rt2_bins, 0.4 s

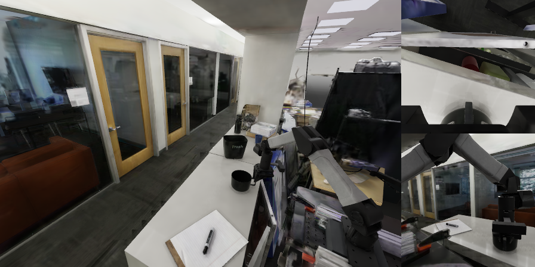R 411 -278 81, 0 0 -100, -43 90 0, 38. Camera 265 596 728, 49 -78 -39, -84 -54 2

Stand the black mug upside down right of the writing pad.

0 127 127 127 128 128 128 118
